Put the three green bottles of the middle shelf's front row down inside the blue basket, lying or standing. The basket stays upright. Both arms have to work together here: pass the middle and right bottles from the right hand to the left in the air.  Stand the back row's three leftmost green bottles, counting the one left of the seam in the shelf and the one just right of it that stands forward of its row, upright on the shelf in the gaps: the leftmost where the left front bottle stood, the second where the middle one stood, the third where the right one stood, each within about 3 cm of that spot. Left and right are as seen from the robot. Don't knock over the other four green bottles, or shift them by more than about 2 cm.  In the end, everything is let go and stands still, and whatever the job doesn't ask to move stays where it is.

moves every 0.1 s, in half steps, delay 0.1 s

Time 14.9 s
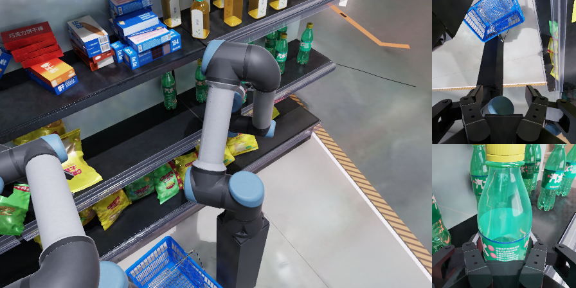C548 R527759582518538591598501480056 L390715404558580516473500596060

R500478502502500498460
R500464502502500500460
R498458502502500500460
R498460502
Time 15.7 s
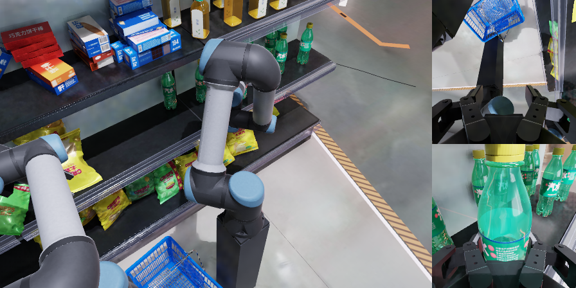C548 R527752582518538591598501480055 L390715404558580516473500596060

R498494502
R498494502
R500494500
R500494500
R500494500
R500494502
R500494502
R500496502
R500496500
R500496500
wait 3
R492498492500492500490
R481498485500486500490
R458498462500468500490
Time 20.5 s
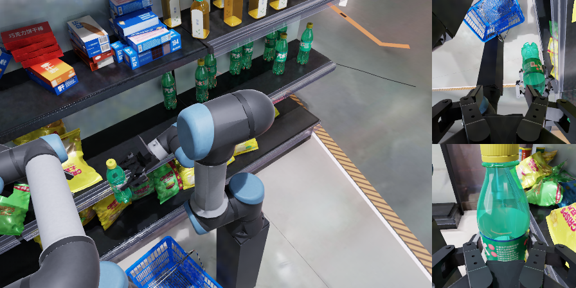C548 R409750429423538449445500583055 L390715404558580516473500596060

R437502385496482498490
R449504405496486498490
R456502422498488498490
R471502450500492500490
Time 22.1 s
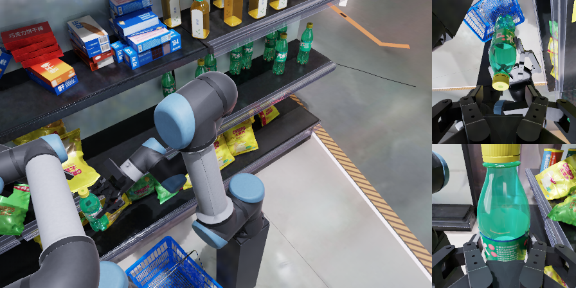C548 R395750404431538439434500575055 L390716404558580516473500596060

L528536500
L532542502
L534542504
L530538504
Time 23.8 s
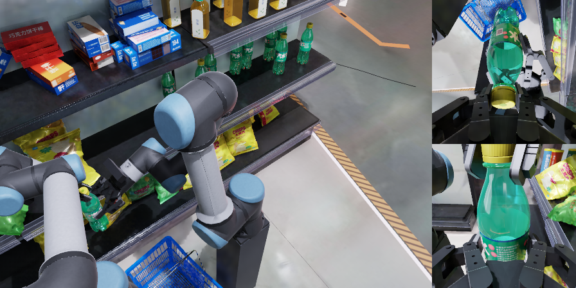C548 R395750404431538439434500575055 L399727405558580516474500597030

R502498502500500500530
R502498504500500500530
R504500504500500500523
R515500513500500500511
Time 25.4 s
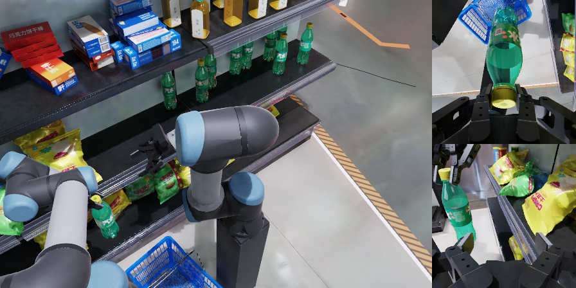C548 R424749452414538466463501593085 L406744406560579510484500599029

R565498653500544502500 L563642516500526500490
R567496652500544500500 L563642516502526500490
R569496652500544500500 L563642516502526500490
R574496648500546500500 L561644513502530500490
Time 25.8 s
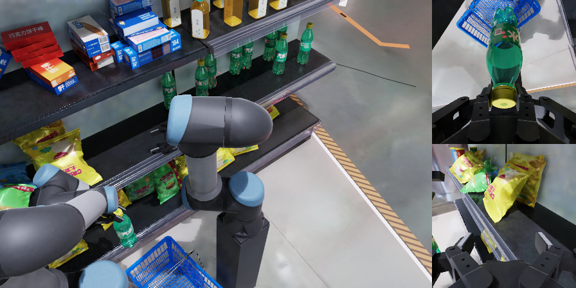C548 R436749480408538491490501600085 L417770409561579500500500600029

R578496648500546502500 L559644509500536500490
R584494643500548500500 L554646503500544500490
R586496641500548500500 L552648499500550500490
R592496637500548500500 L548642493502554500490
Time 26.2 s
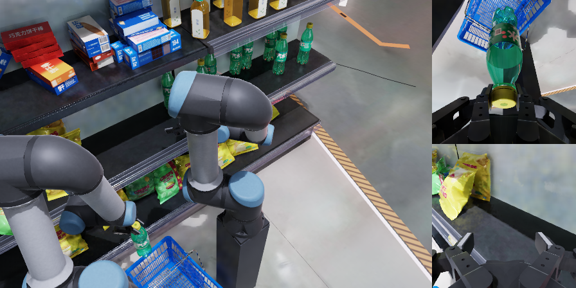C548 R451748507409538518520500598085 L428796411559579485523500597029

R596498635500546502500 L542636492502558500490
R603496630500548502500 L533618490502554500490
R607496628500548502500 L528604490500550500490
R611498624498550500500 L522580493500540500490
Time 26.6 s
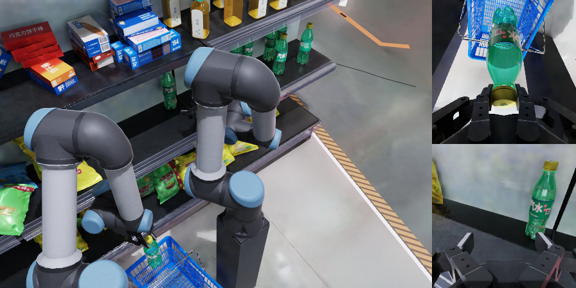C548 R468748531419538544548500588085 L435820408550580466555500584029

R615498622498548500500 L518566495502534500490
R621498615498550500500 L512544499502522500490
R625498613500548502500 L508530500502514500490
R628498607500550500500 L504512504
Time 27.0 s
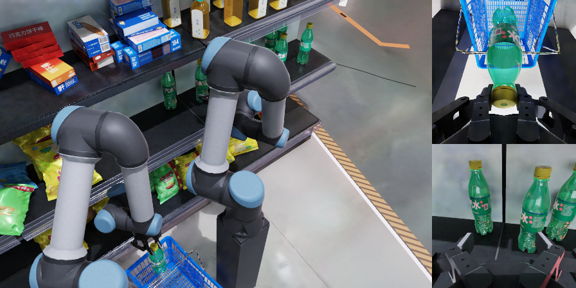C548 R489747553436538567572500569085 L438831407543580457570501572029

R630498605500548500500 L502506502
R634498601500550500500 L500502504
R634498601500548502500 L500502504
R634498601500548500500 L500500504
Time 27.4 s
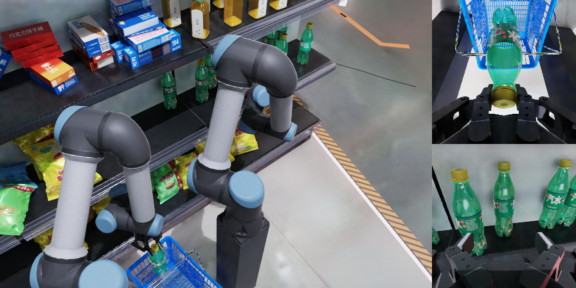C548 R513747572460538583590500544085 L438832407542580457571501570029

R634498601500548500500 L500500504
R634500599500550500500 L500500504
R634500599500550500500 L500500504
R630500597500548500500 L500500504
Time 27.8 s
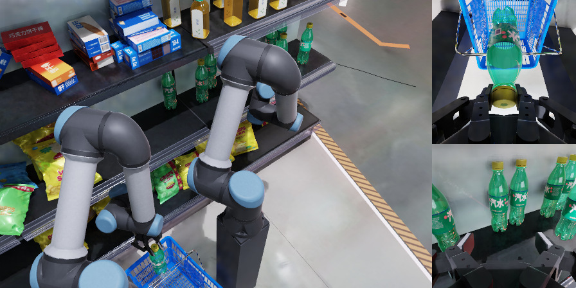C548 R538746591487538592599500514085 L438832407542580457571501570029

R628500595500546500500
R613500584500542502500
R600500576500536500500
R577502560500528500500
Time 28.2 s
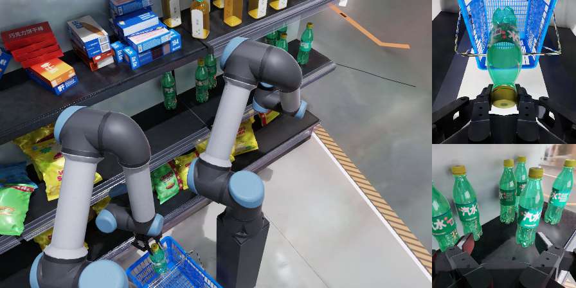C548 R560746607514537592599500485085 L438832407542580457571500570029

R565502548498524500500
R540502530498516502500
R525502521498510500500
R509504510
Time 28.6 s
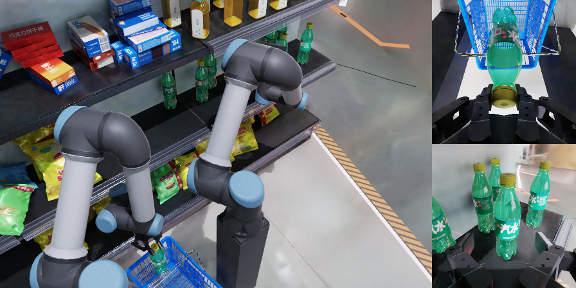C548 R571745615526538589596500472085 L438832407542580457571500570029

R502504504
R498504500
R498504500
R498504500
R498504500
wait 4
R503508510 L500514500
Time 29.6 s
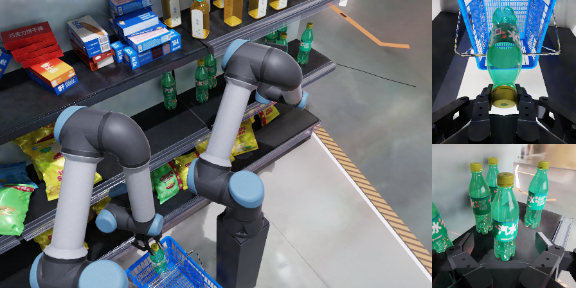C548 R572746616527538588596500471085 L438832407542580457571500570029

R507516522 L500528498
R517532547 L500568494
R522544563 L499598490
R524544571 L500638492
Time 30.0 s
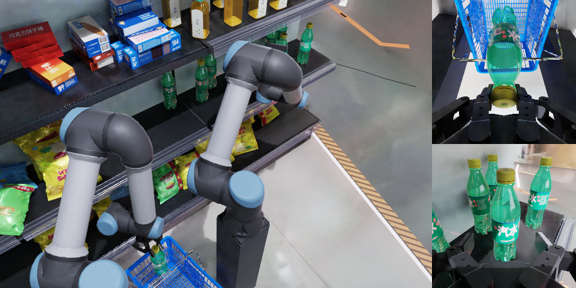C548 R574749621527538588596500471085 L438839407542580458571500570029

R522538567 L500654494
R522530563 L502658492
R521528561 L505648488
R517520545 L511626483
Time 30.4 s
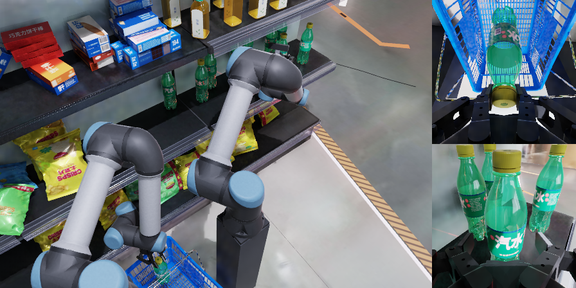C548 R578757633527538588596500471085 L438866407542580458571499570028

R512512533 L517610481
R505506516502500502460 L517582479
R503502510502500502460 L515566481
R502500502502502502460 L509546487
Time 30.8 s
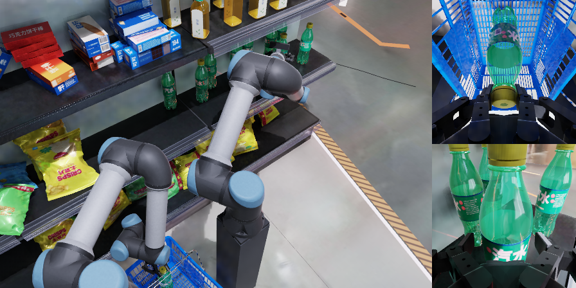C548 R580759639527538589596500471076 L441885404542580458571500570029

R504496502500502500460 L505540490
R502488500500502500460 L504528492
R500480500500500500460 L502524492
R502466500500500500460 L502514494
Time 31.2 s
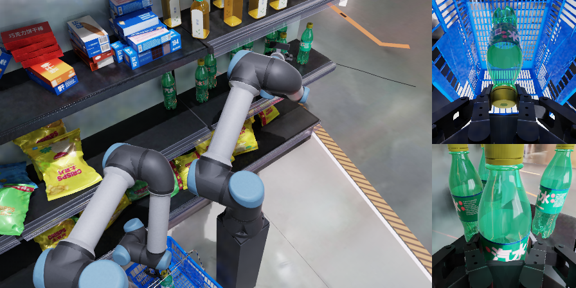C548 R580759639527538589596501471055 L442891403542580458571500570029

R502456500 L500508496
R502460500 L500502494
R502468498 L500502494
R502482498 L502500496
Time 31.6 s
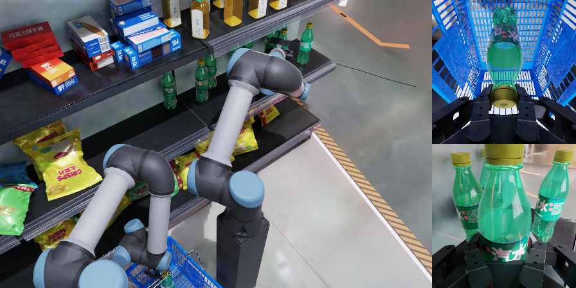C548 R580754639527538588596501471055 L442892403542580458571500570029

R502486498 L502500496
R502490498 L500500494
R502490498 L500500496
R502492500 L500500496
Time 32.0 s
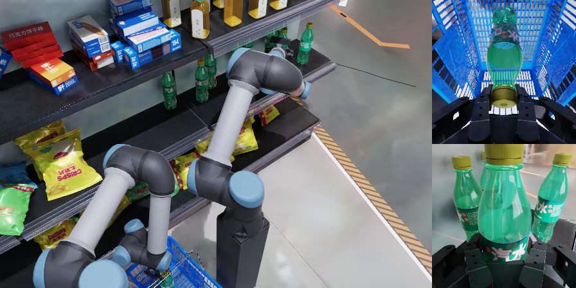C548 R580752639527538588596501471055 L442892403542580458571500570029

R502494500 L500500496
R502494500 L500500496
R502494500 L500500496
R502494500 L500500496
R502494500
R502496500
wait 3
R491498490500496500490 L500500500500500500531
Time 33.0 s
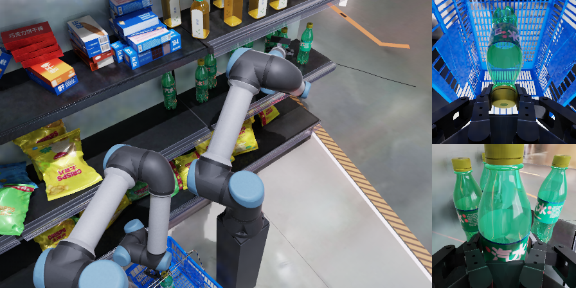C548 R580752639527538589596501471055 L442892403542580457571500570029

R481498481500492500490 L500500500500500500531
R455498454500480500490 L500498500500500500531
R434500436500470500490 L498496502500500500522
R407500405500456500490 L492486508500500500509
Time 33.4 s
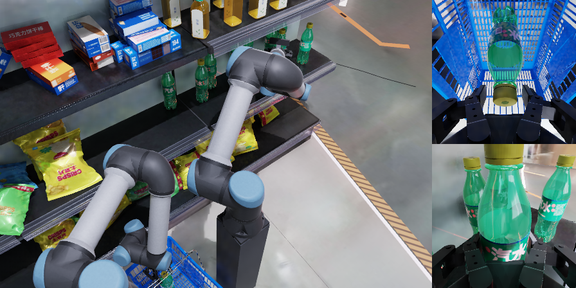C548 R575751634520538590598501478055 L442892403542580457571500570055

R392500392500450500490 L489476515
R381500380500444500490 L481450523
R379500381500444500490 L479430525
R379500379500444500490 L483392521
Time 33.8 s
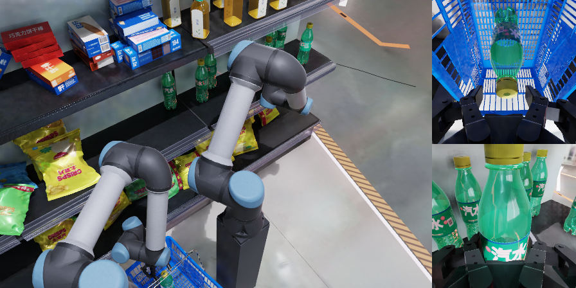C548 R556751615491538592600501509055 L439887404542580457571501570060

R379500377500444500490 L493370510
R379502377500444500490 L498352504
R379502377500444500490 L500350504
R381502377500444500490 L492354504502496502500
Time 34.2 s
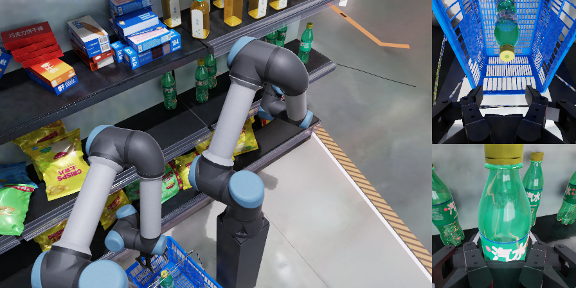C548 R534751593460538583590501543055 L438864405542580457571501570060

R381500377502444500490 L482358505504494504500
R383500378502446500490 L460360504506486508500
R385500382502448500490 L442356503509480512500
R396500390500452500490 L426356502511474515500
